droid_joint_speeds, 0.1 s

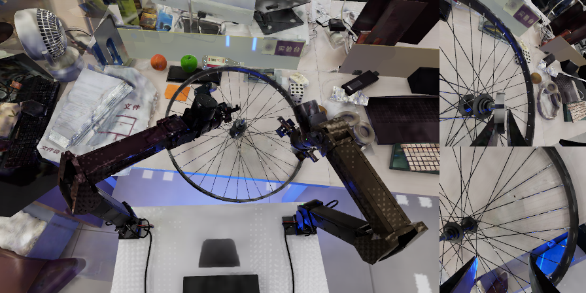R joints 19 59 63 -67 2 68, 224 -230 198, 42 13 -90, -66 -64 -40, 52. L joints -52 87 72 -15 -14 -52, 320 -42 249, 69 -52 -51, -14 -78 61, 8. Camera -162 -8 896, 47 0 -88, -3 -100 -1

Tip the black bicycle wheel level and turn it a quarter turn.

[0.66, -0.19, -0.26, -0.17, 0.36, 0.83, 0.41, 0.33, -0.05, 0.30, -0.68, 0.20, 0.33, 1.00]
